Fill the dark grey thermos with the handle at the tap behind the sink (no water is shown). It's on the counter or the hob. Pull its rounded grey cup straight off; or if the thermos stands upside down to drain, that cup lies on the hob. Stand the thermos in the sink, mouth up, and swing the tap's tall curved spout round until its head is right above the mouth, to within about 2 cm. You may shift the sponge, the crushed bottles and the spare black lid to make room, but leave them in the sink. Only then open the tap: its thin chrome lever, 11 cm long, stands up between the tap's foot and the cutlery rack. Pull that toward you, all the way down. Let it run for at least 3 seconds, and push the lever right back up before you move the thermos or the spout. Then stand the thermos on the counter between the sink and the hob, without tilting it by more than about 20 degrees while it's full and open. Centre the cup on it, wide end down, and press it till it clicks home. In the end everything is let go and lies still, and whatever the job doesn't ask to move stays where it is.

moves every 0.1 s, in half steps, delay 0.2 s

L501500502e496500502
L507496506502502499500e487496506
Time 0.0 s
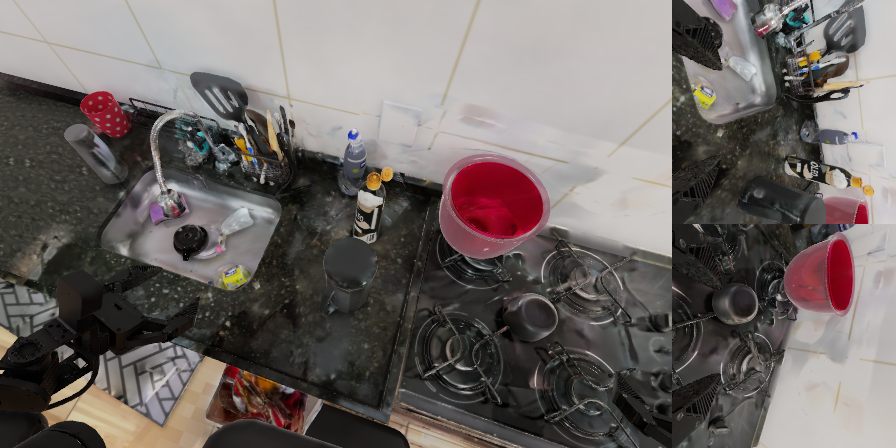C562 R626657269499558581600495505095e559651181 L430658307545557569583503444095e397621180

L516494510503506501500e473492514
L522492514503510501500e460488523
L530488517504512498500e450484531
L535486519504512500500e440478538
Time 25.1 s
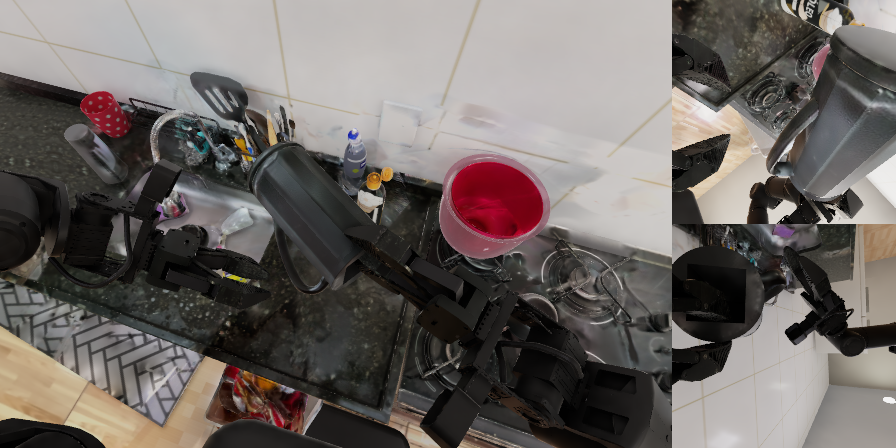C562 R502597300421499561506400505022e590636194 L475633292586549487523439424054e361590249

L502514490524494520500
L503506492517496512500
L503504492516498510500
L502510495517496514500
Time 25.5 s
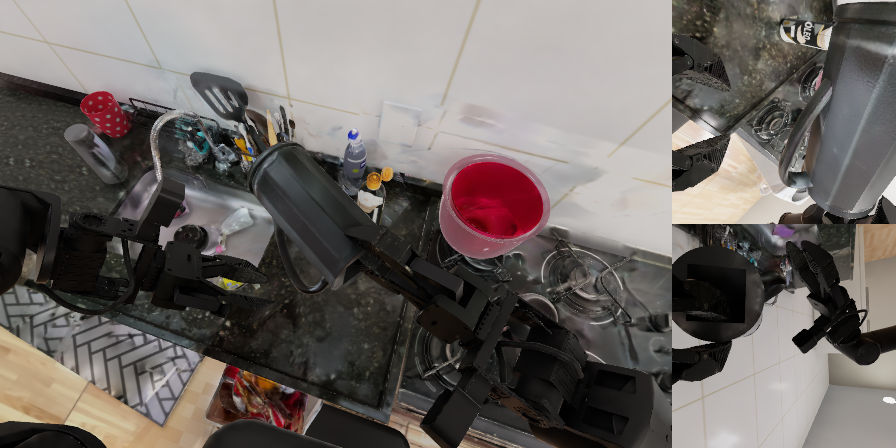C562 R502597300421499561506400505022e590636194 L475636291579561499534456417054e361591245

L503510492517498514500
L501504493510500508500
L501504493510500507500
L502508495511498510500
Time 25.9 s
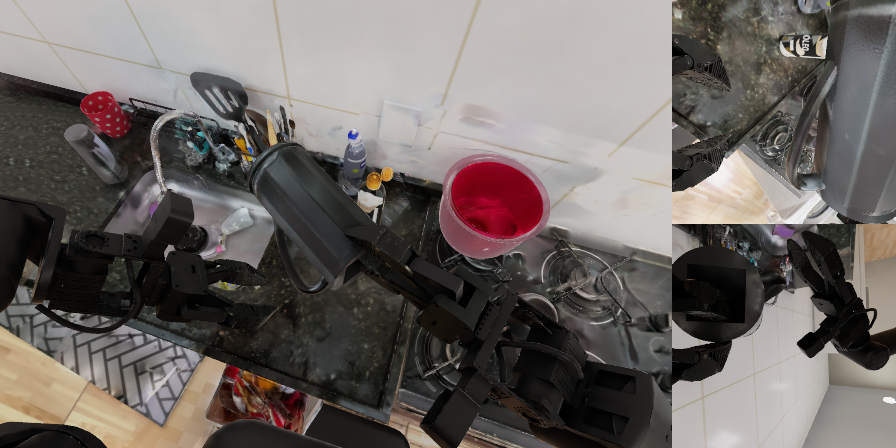C562 R502597300421499561506400505022e590636194 L475638291573567508539468414054e361591245

L503508492511496510500
L504506494513498509500
L504504494509500505500
L504504494507500506500
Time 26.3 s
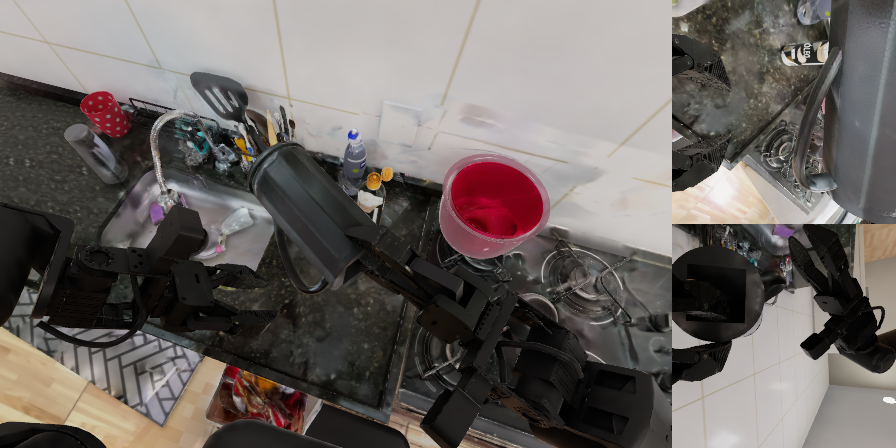C562 R502597300421499561506400505022e590636194 L474640291568572516544478413054e361590245

L501508497510496508500
L503508492511498510500
L502508490511498510500
L504506494510500508500
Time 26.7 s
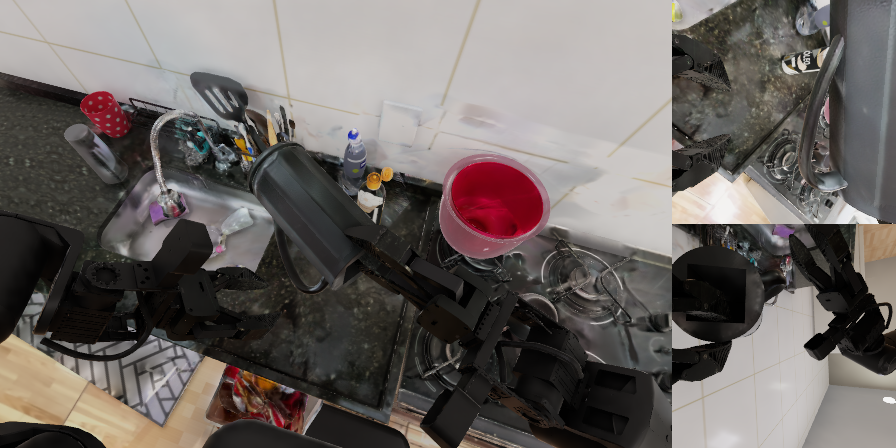C562 R502597300421499561506400505022e590636194 L474642290563574523547487413054e361589247

L503506492510500507500
L503508492510498508500
L502508490509498509500
L505504491
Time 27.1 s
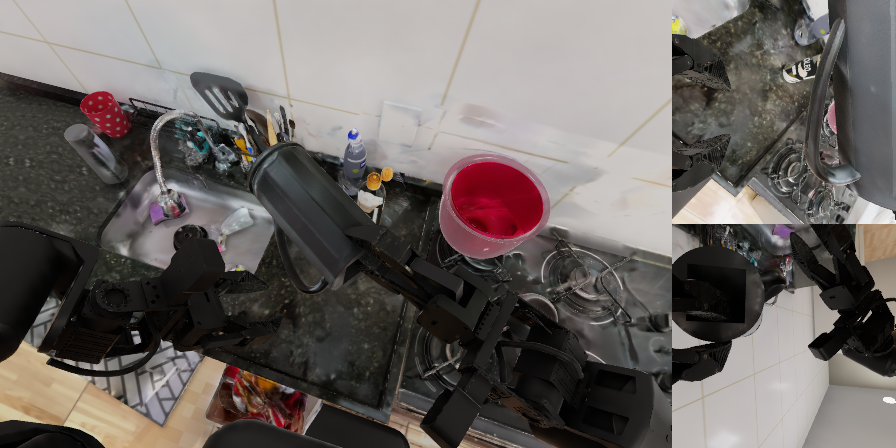C562 R502597300421499561506400505022e590636194 L474643290558576529549496413054e361588249

L504502494
L503500497
hold
hold
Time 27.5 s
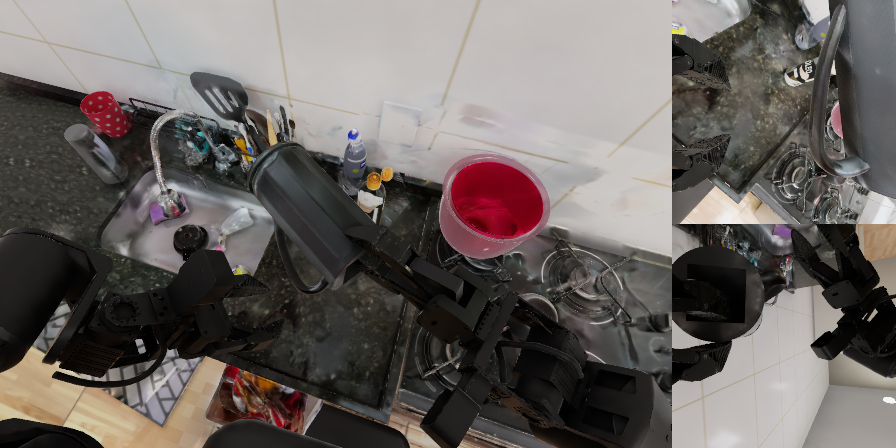C562 R502597300421499561506400505022e590636195 L475644289556577532549500413054e362586252

R502502505e499500503
R503510521493504499490e499502513
R500522539484506498490e498502529
R496534554476504500490e497500547
R493544567471504498490e496498563
R487558574464504494490e495492577
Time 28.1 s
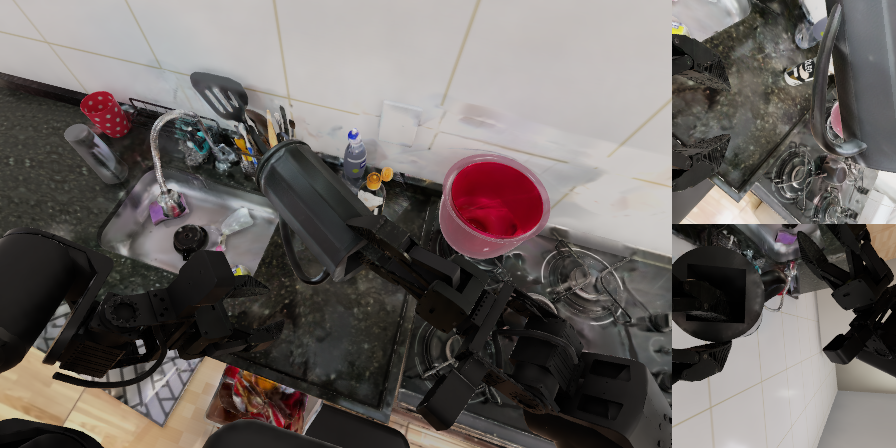C562 R502601307423505563506401516022e590636200 L475644289556577532549500413054e362586252

R477568572456504491490e494486588
R470580564452502486490e493478595
R467588552451500483490e491468601
R467594539446498478490e491456603
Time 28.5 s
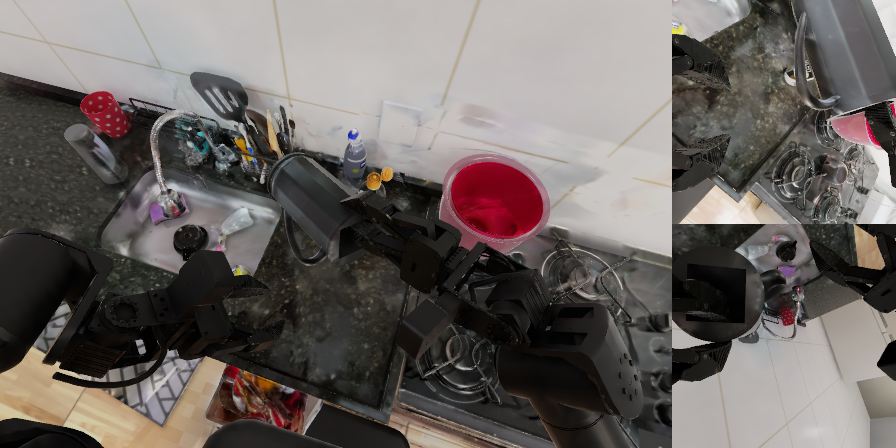C562 R499617321426530560501411546022e589633216 L475644289556577531549500413054e362586252

R476598524443500471490e490446603
R489592509445502466490e486436601
R503586497446502463490e487430593
R520574486448506462490e485424584
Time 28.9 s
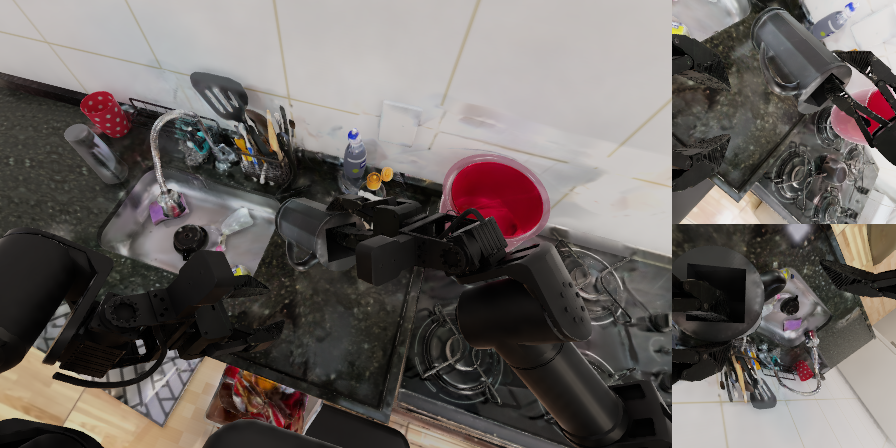C562 R495639326436565540489440579022e586624235 L475644289556577531549500413054e362586252

R538560483452510462490e485422575
R549542482457514462490e485422564
R558528483462516464490e484426553
R554512484471516469490e486434542
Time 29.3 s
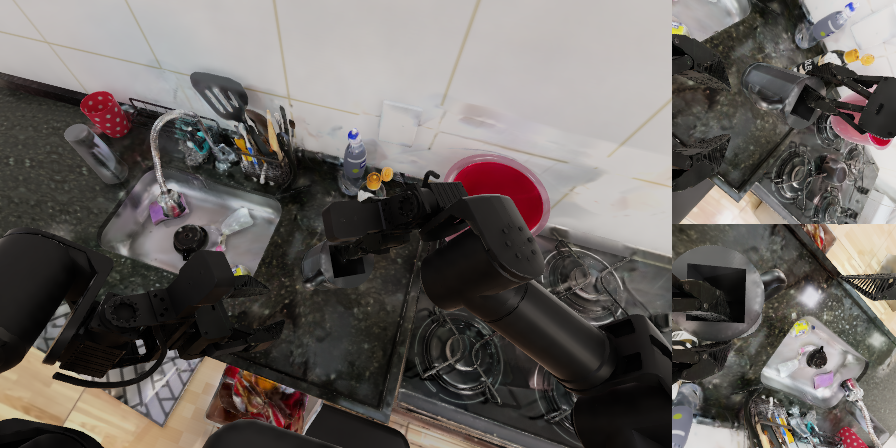C562 R502653321458589514484477596022e583611249 L475644289556577531549500413054e362586252

R549506487478514475490e490444531
R539500489483512481490e490458522
R526498495490508487490e493474514
R513498501495504494490e496488506
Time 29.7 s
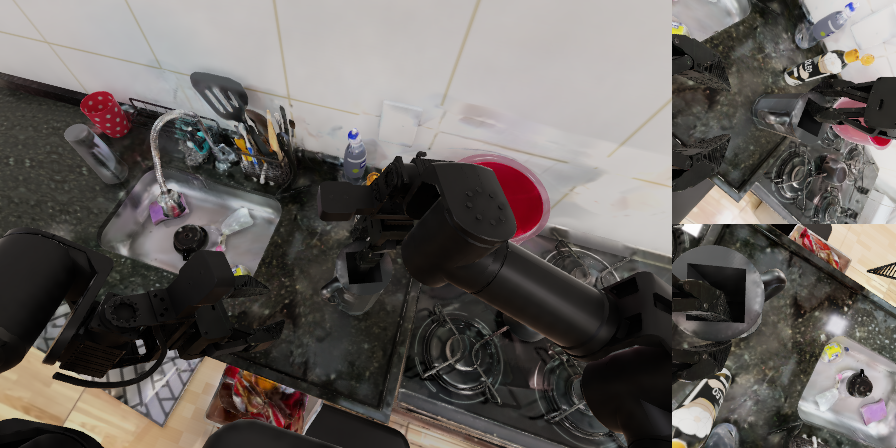C562 R511655317474597501492497600022e581600256 L475644289556577531549500413054e362586252

R506502499
R506502499
R506502499
R506502499
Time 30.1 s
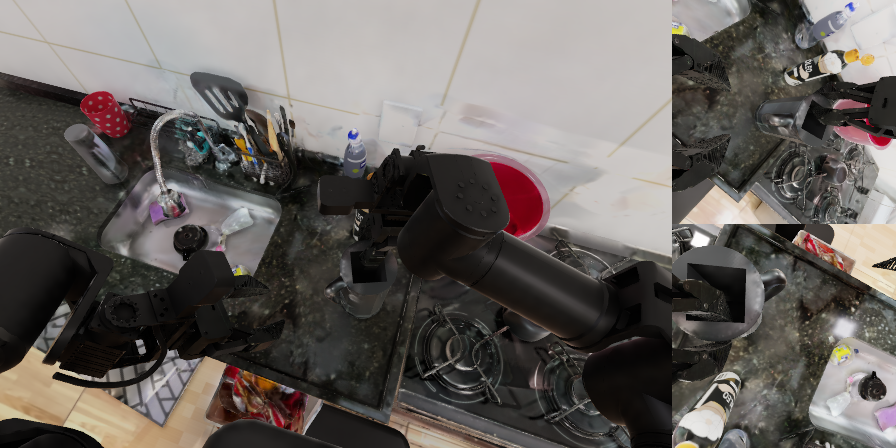C562 R512654317477597500493499600022e580598258 L475644289556577531549500413054e362586252

R506502499
R504502500
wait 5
R500508500
R500514500
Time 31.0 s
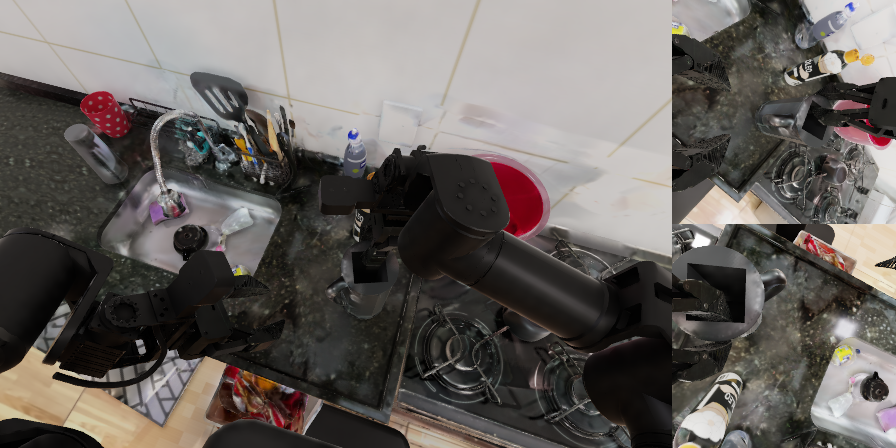C562 R512655317477597499494499600022e580598258 L475644289556577532549500413054e362586252

R499516498
R499514498
R499514498
R499514498e505494498
R499512498e506492499
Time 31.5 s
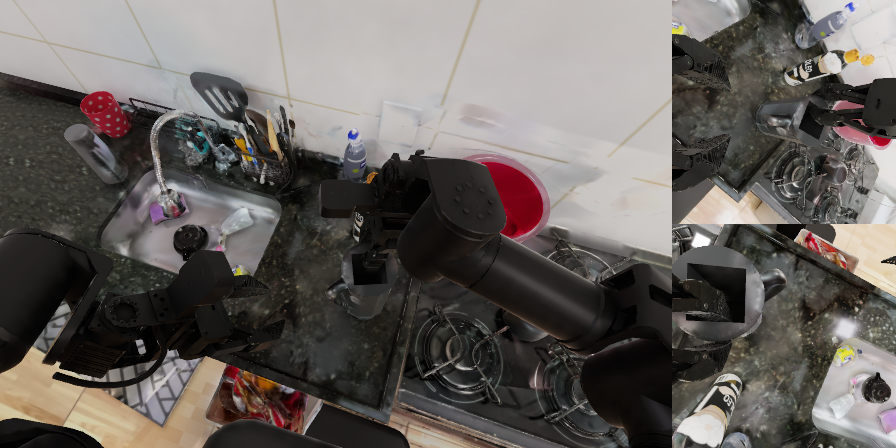C562 R512657317477597499494499600022e580599257 L475644289556577532549500413054e362586252

R503506501
R501506502
R500510500
R497508499
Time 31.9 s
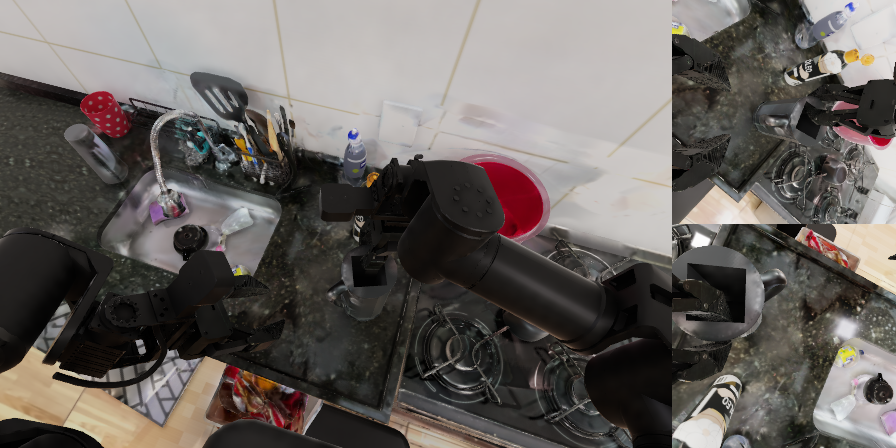C562 R512659317477597499494499600022e581598257 L475644289556577532549500413054e362586252

R499508498
R497508499501500502490
R497512499
R497510499
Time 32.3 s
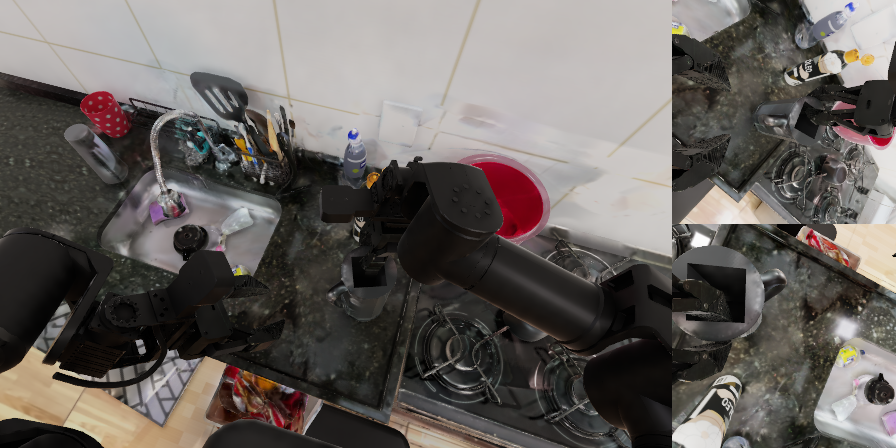C562 R512661317477597499494499600022e581599257 L475644289556577532549500413054e362586252

R498508501
R500510500
R500506500
R499506498
